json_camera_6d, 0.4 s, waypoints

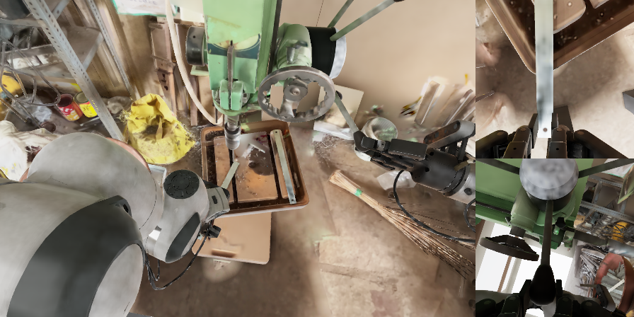R 259 -27 606, -93 -34 11, 3 22 97, 32. L -110 216 887, 0 48 88, 91 36 -20, 20. Camera 1040, 0 -48 -88
{"right": {"position": [0.259, -0.027, 0.606], "rotation": [0.358, -0.913, 0.196, 0.030, 0.222, 0.975], "gripper": 0.032}, "left": {"position": [-0.110, 0.216, 0.887], "rotation": [0.409, -0.802, 0.435, 0.913, 0.359, -0.195], "gripper": 0.020}}

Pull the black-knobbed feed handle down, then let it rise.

{"right": {"position": [0.259, -0.027, 0.606], "rotation": [0.357, -0.913, 0.196, 0.031, 0.221, 0.975], "gripper": 0.000}, "left": {"position": [-0.107, 0.219, 0.888], "rotation": [0.374, -0.811, 0.450, 0.927, 0.331, -0.175], "gripper": 0.000}}
